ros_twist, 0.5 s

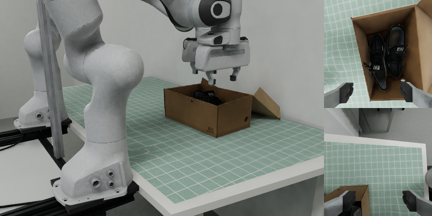R 380 -354 252, 0 0 -100, -100 1 0, 78. L 508 -124 230, -9 -9 -99, 99 -12 -8, 77. Camera -307 -1040 454, 53 80 -30, 83 -55 0

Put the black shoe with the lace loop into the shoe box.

finished: true
